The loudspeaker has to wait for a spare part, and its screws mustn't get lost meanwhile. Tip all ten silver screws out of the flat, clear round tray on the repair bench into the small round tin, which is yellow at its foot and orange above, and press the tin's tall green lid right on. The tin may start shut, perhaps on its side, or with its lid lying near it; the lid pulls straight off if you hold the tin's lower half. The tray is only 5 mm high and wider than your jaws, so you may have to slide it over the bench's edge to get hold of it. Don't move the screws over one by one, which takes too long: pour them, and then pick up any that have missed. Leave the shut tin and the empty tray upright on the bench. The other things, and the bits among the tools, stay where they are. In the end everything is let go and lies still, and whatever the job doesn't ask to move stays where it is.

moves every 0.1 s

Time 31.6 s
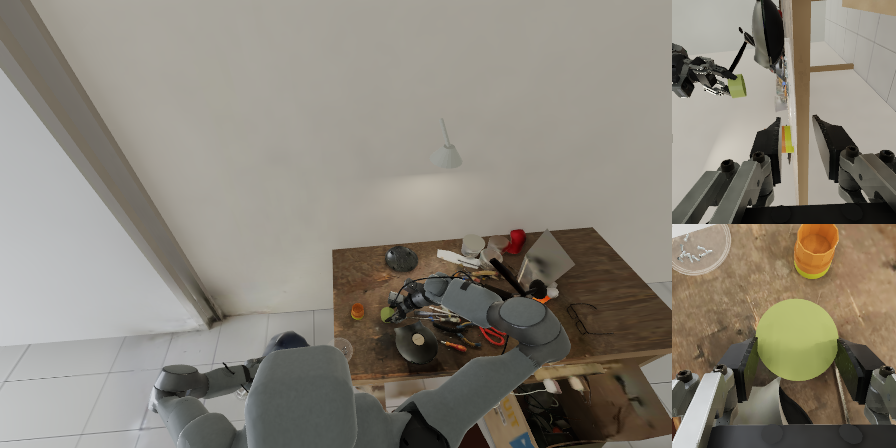C546 R545788392454588513528501596055e608664318 L487816367595500532501600499023e374740310

L513498501500499499490
L507499502500500500488
L502500502500500500493
L499499501
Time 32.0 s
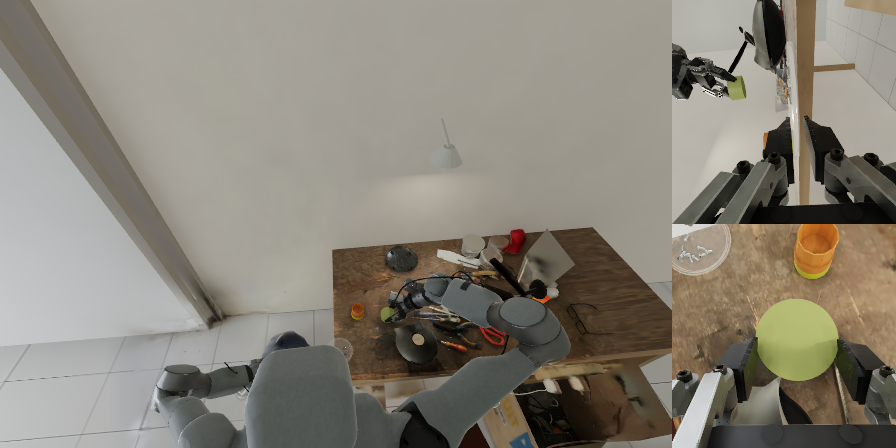C546 R545788392454588513528501596055e608664318 L489816367595500532501600499011e375740310

hold
hold
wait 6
L500500500500500500490
L500500500500500500490
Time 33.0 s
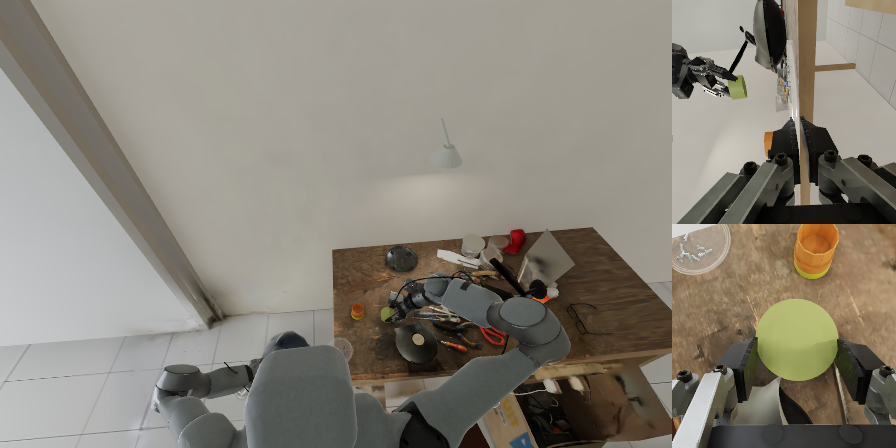C546 R545788392454588513528501596055e608664318 L489816367595499532501600499004e375740310

hold
hold
hold
hold
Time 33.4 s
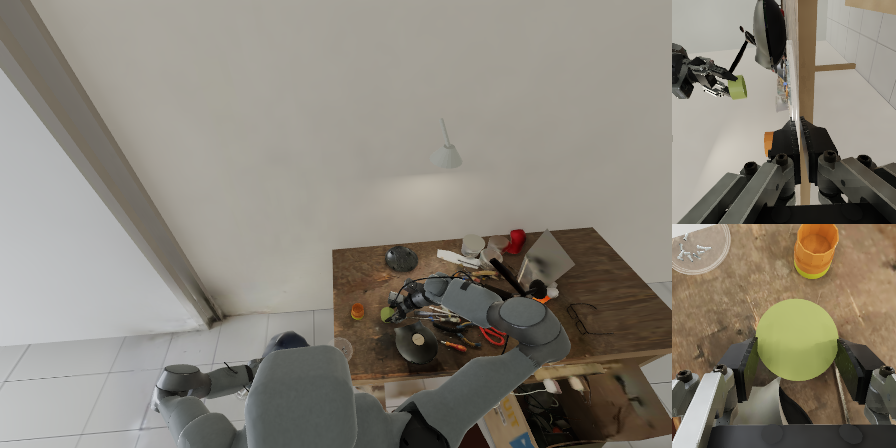C546 R545788392454588513528501596055e608664318 L489816367595499532501600499004e375740310

L501495500
L501490501
L506476506
L510465510
